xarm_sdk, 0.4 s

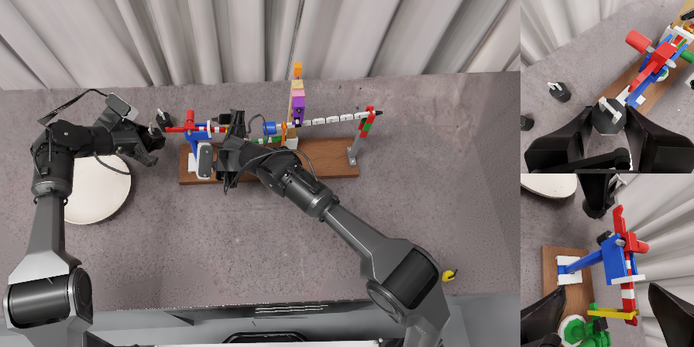R 426 93 172, 61 56 -56, 73 -12 68, 90. L 447 235 158, 49 -49 -72, -70 -71 1, 34. Camera 2 9 852, 45 -1 -89, -3 -100 0
right.set_servo_cartesian([425.6, 93.0, 171.8, 129.4, -28.8, 110.7])
right.set_gripper_position(766)
left.set_servo_cartesian([446.5, 235.4, 158.1, 178.9, -44.2, -43.6])
left.set_gripper_position(289)

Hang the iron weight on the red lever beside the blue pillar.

right.set_servo_cartesian([429.6, 101.7, 195.6, 122.6, -26.5, 114.8])
right.set_gripper_position(767)
left.set_servo_cartesian([448.4, 229.8, 161.0, 179.4, -45.0, -43.1])
left.set_gripper_position(0)
